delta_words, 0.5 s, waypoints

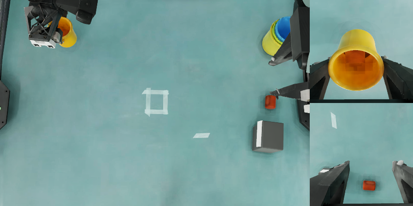R 222 434 142, -40 92 2, 5 0 100, 48. L -226 572 309, -1 100 -1, -10 -1 -100, 55. Camera 668, 1 98 21, 100 -1 0

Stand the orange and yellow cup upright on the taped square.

R right 0 L right 167 up 3 near 112 cw 28 tipright 1 close 41
